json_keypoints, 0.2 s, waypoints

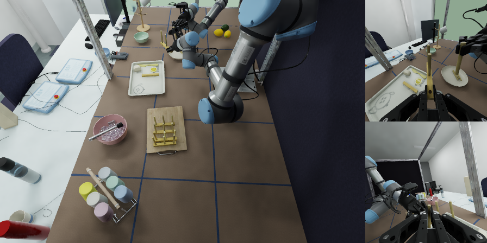R 468 -114 338, 42 91 -3, 89 -42 -21, 9. L 495 -24 245, 48 -61 -63, -79 -62 0, 18. Camera 357 1109 1015, 3 -57 -82, -100 -4 -1
{"right": {"points": [418.1, -223.4, 342.5, 455.5, -108.5, 341.4, 481.0, -120.5, 335.4]}, "left": {"points": [436.7, 49.2, 320.6, 479.8, -35.9, 245.4, 509.6, -12.5, 245.5]}}

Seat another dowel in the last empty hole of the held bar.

{"right": {"points": [434.7, -172.7, 344.7, 478.5, -61.1, 356.4, 496.4, -69.5, 351.6]}, "left": {"points": [436.5, 49.1, 320.5, 486.6, -30.5, 245.3, 502.5, -18.0, 245.4]}}
